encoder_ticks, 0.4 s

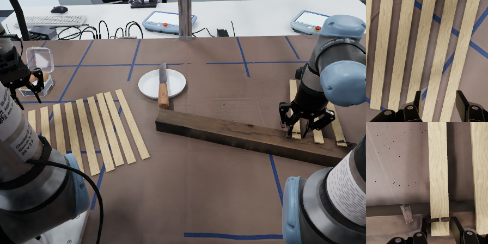R joints 77 -101 144 -134 -90 3, 334 -315 62, 0 0 -100, -29 -96 0, 35. L joints -58 -85 -127 -56 90 176, 408 469 121, 0 0 -100, -58 81 1, 45. Camera -149 -14 601, 70 3 -71, 2 -100 -3
2921,898,3681,525,1024,2084,35,1385,1076,598,1406,3072,4052,45

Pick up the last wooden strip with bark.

2918,854,3648,608,1030,2068,0,1277,1072,634,1374,3073,3844,46
